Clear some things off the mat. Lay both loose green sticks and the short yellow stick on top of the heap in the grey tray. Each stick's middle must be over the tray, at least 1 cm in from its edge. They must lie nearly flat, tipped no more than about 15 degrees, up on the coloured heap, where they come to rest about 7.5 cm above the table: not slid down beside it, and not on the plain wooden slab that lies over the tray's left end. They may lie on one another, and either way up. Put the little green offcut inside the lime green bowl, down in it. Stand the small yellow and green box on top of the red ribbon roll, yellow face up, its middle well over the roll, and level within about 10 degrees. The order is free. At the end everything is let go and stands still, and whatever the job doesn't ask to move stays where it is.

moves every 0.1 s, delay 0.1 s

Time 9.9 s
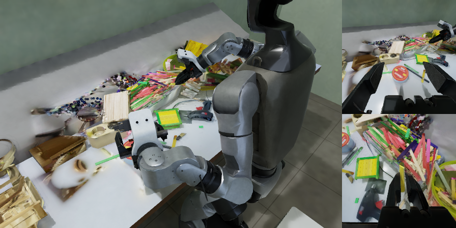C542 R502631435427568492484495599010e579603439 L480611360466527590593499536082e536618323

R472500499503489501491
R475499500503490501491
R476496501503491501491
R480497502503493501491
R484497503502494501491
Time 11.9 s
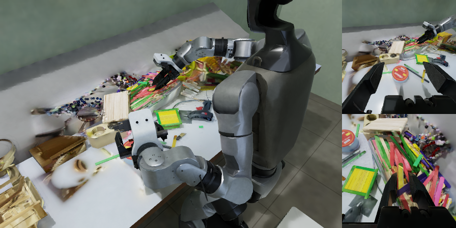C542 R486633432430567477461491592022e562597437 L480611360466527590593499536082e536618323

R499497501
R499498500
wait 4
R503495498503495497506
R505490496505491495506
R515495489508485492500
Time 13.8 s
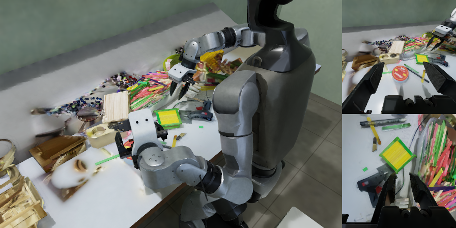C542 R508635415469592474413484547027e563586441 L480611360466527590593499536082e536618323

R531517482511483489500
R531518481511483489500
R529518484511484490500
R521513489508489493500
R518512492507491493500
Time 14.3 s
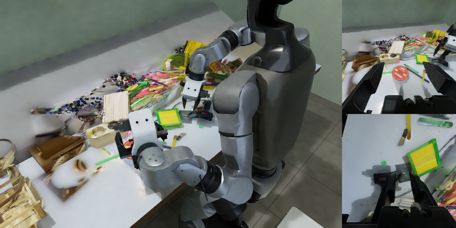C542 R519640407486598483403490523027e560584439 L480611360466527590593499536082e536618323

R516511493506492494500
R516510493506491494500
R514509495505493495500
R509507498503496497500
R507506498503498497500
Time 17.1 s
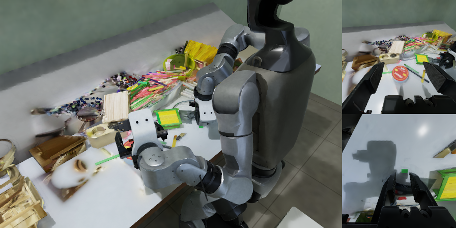C542 R531652401502600495400502495027e554587434 L480611360466527590593499536082e536618323

R500508499
R500504499
R500503499499499501473
R500503499499499501473
R504503499500500499486
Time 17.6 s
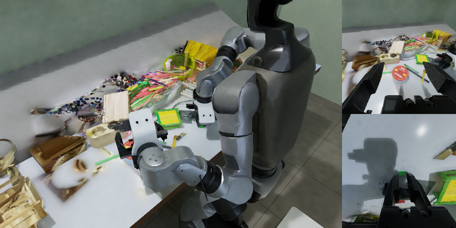C542 R530653401500600495400499495014e554588434 L480611360466527590593499536082e536618323

R504503499500500499487
R504503499500500499487
R504503499500500498487
R502497499
R501491499
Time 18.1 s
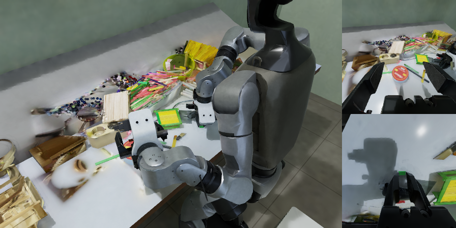C542 R530653401500600495400500495014e554587434 L480611360466527590593499536082e536618323

R500484499
R499480498
R500480498
R500481498
R500487498
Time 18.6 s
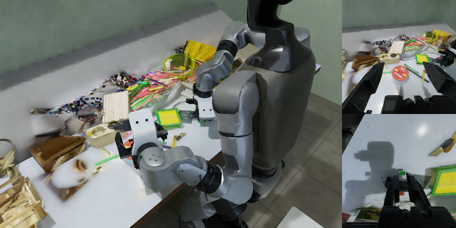C542 R530647402501600496400501495014e553584435 L480611360466527590593499536082e536618323

R500493498
R500497498
R500498499
R499498499
R499498499
hold
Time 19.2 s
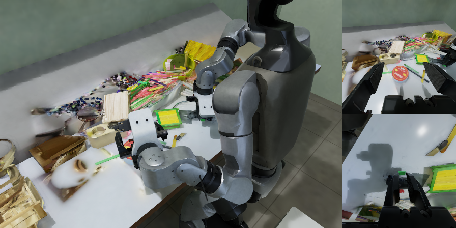C542 R530645401501600496400501495014e553583435 L480611360466527590593499536082e536618323

hold
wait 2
R497494511500504503490
R494489522501509505490
R491485530501513507490
R489483532502515508490
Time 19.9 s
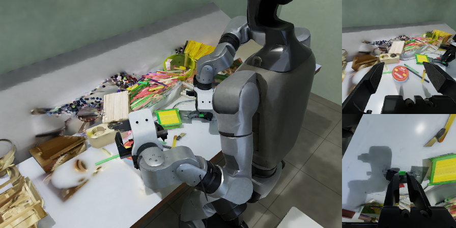C542 R529643407498600497400498502014e556581438 L480611360466527590593499536082e536618323

R490486527501513507490
R490485527501513507490
R489484530501514507490
R490485528502513506490
R489486528502512507490
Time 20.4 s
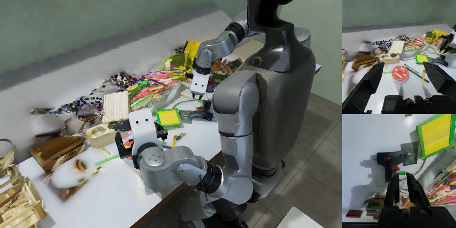C542 R524636421487599501404487526013e564577443 L480611360466527590593499536082e536618323

R488486532502514507490
R489487531502513507490
R488488531502513507490
R488488534502514508490
R489489532502513507490
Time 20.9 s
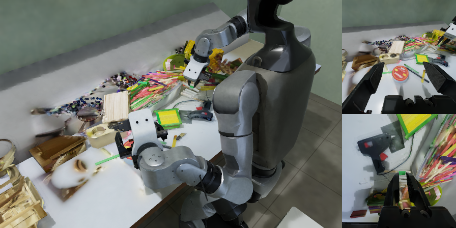C542 R520631432480598506411479541013e568575444 L480611360466527590593499536082e536618323

R489490533502514507490
R488491536502515508490
R490493534502514507490
R489493535502514507490
R488493539503515508490
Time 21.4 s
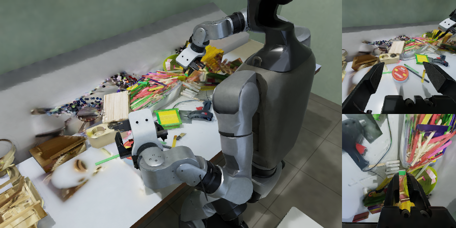C542 R516628445473595513424470557013e570575445 L480611360466527590593499536082e536618323

R489494535503513508490
R490495534503513507490
R491495531502512506490
R491495530502511506490
R493496526502509505490
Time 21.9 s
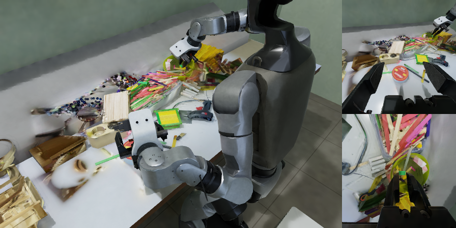C542 R511626459468592521439463570013e569576444 L480611360466527590593499536082e536618323

R496497518502506503490
R497497515502505503490
R497497514502505503490
R497497514502504503490
R497497514502504502490
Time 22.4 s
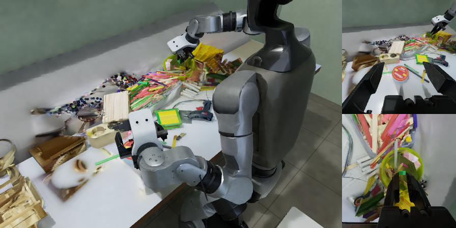C542 R509626465466591525448460575013e567577444 L480611360466527590593499536082e536618323

R498497513502504502490
R498498512502504502490
R498497513502504502490
R498498509502503501490
R499498507
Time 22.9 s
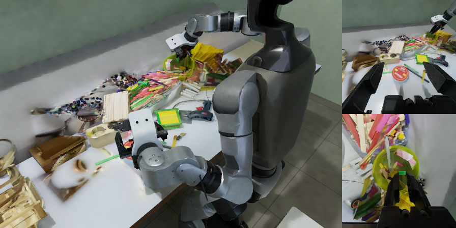C542 R508626469465590527452458577013e566577443 L480611360466527590593499536082e536618323

R500497505
R500497505
R500497504
R500497504
R500497503
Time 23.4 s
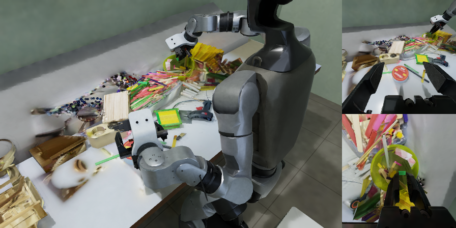C542 R508626469465590528453458578013e565578443 L480611360466527590593499536082e536618323

R500497503
R500498502
hold
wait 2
R500508497
R499516493
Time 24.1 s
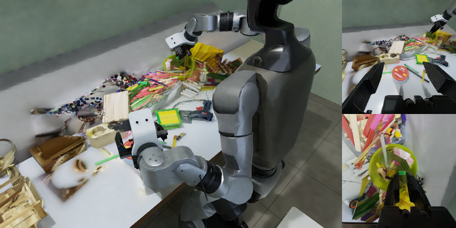C542 R508625470465589529453457577013e565578443 L480611360466527590593499536082e536618323

R500522492
R499522492
R500517495
R500515496
R500513497
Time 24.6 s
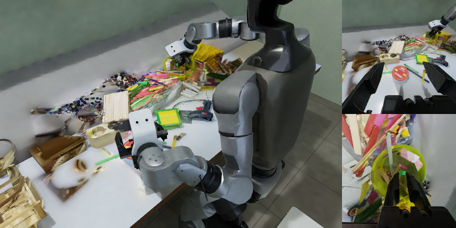C542 R508632468465589530453456577013e565582443 L480611360466527590593499536082e536618323

R500512497
R500511498
R500511498
R500511498
R501510498
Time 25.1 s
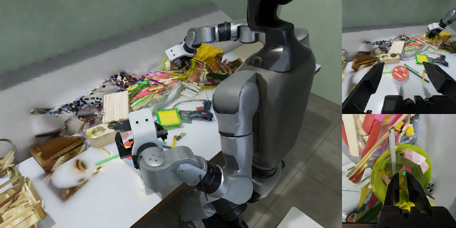C542 R508636468465589529453456577013e565584442 L480611360466527590593499536082e536618323

R501507498
R500505497
R500504497499499500514
R500503497499499500514
R501503498499499500511
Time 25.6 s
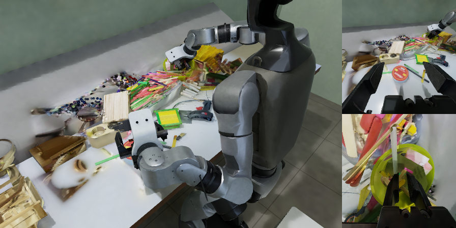C542 R508637468465589529453456577020e565585442 L480611360466527590593499536082e536618323

R502503499
R501503499
R500501498
hold
hold
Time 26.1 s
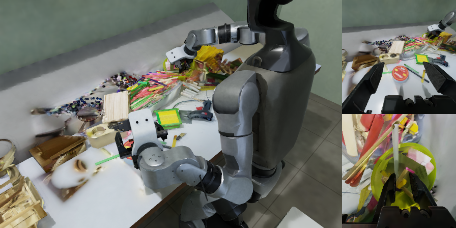C542 R508638468464589529453457577026e565585442 L480611360466527590593499536082e536618323

hold
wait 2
R501491499
R502483498
R505471495
R505465492
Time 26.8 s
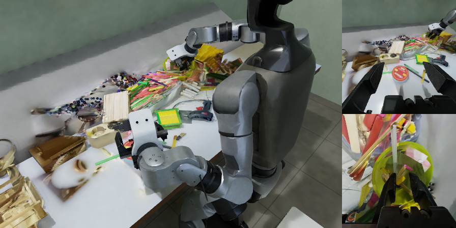C542 R509633468465589529453456577026e567582443 L480611360466527590593499536082e536618323

R507468489497498504524
R507475486494495507524
R507479486493494509514
R505482484493493509500
R501489487495495507500
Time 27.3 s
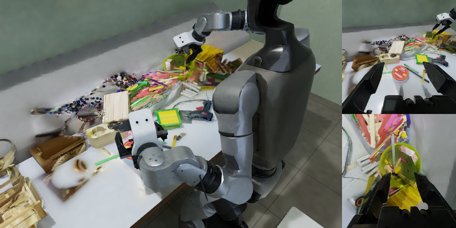C542 R513622465458587524454456577049e574577446 L480611360466527590593499536082e536618323

R498494491497497504500
R496498495
R498499498
R498499498
R498499498
R498499499
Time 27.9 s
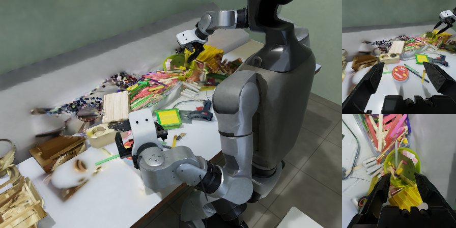C542 R514620463453586520453457577049e578577446 L480611360466527590593499536082e536618323

hold
hold
hold
hold
L498503501494502501500
L496507502489504503500
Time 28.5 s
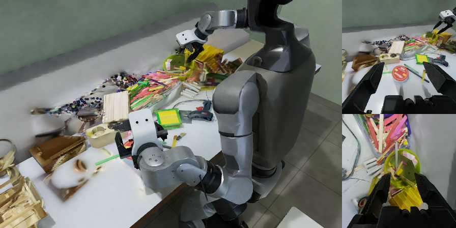C542 R513620462453586520453457577049e578577446 L480611360466528590594499535082e535617321

L493511502482506504500
L492514502480507505500e490480478
L491514502478507506500e489475476
L492514503479507505500
L491512505480507506488
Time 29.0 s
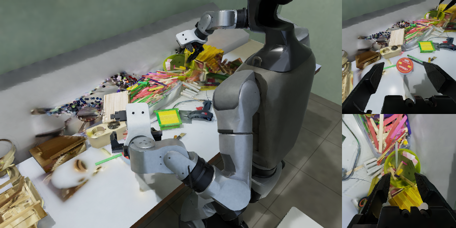C542 R513620462453586519453457577049e578577446 L478616360472550582596514525082e531611315

L490514502479507506488
L490514501478507506492
L490514500478506506500e481477492
L490514499478506506500e480476493
L490514499479505505500
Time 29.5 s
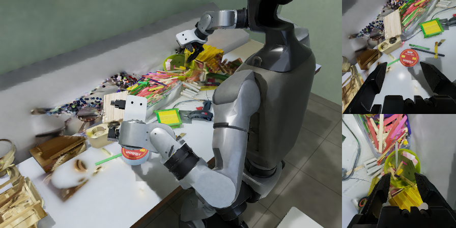C542 R513620462453586519453457577049e578577446 L474621362476572566596527505070e522602311

L489512500479506506500
L488513499479505506500
L487512499479505507487
L487512499479505507487
L486512500479507507493
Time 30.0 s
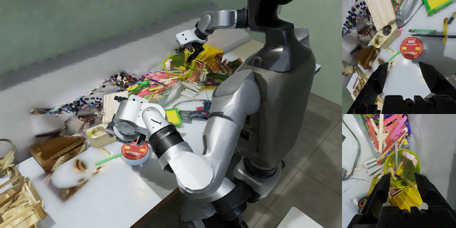C542 R513620462453586519453457577049e578577446 L471627363477588542593532484061e512593311

L486513499481508505500
L486513500484510503500
L486513500487512502500
L488510501492511501500
L489510501492512500487
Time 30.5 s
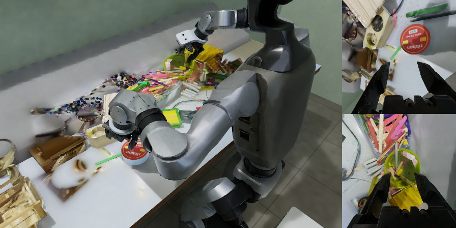C542 R513620462453586520453457577049e578577446 L467634363479595521587528459058e502584317

L488510502492514500487
L488508502492512500492
L490510500492511499500
L489510498491512500500
L488510498490512501500
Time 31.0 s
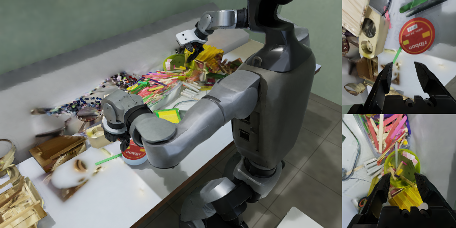C542 R513620462453586520453457577049e578577446 L463637365485598515577522440045e498584322

L489510498491511500483
L489508499492510501483
L489506499493509501490
L490504499493509501500
L491501500495506501500
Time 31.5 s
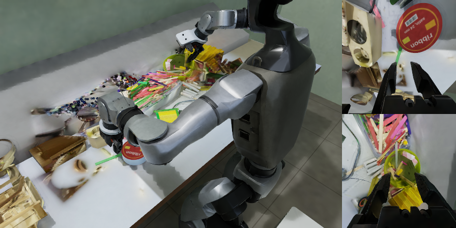C542 R513620462453586520453457577049e578577446 L461642366488599507566513426028e495588327

L491501500496505502500
L491501501497505502500
L490500502497506502500
L490499502497505502500
L491500502497505501500
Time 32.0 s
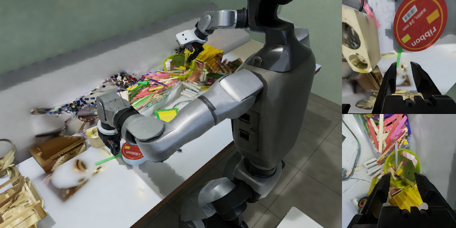C542 R513620462453586520453457577049e578577446 L460644366489599502560508421028e494589330

L491500502497505501500e495496508
L491499502497505502500e495495508
L492500500497505502500
L493501501498504501500
L492500504498505501500
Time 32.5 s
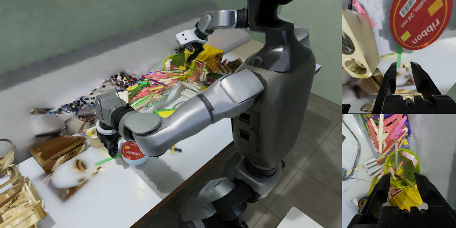C542 R513620462453586520453457577049e578577446 L458646366490599497553503415028e492589333

L491499504498505501500
L490498503497505502500
L492498502498503502500
L493497502
L494495502
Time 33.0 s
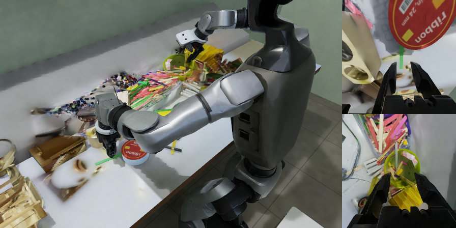C542 R513620462453586519453457577049e578577446 L457648366490599493547499412028e491591336

L494494503
L494494504
L494494504
L496495503
L498497502
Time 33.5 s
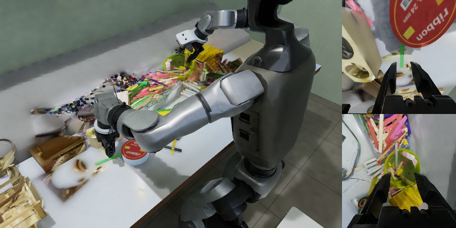C542 R513620462453586519453457577049e577577446 L456647366489599493547499412028e491591337

L498497502
L499498501
hold
hold
hold
